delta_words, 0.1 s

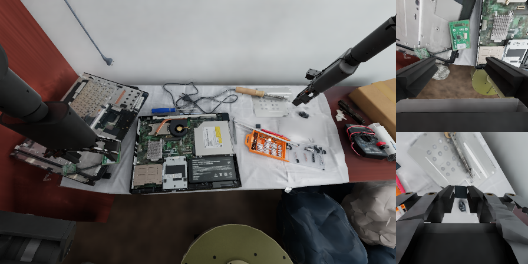R 386 484 410, -9 98 18, 65 -8 75, 23. L -248 424 150, -1 100 -1, 100 1 6, 78. Camera 555, 2 88 48, 100 -2 0

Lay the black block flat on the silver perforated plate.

R left 77 down 21 near 6 tipaway 3 ccw 9 close 14 L tipaway 0
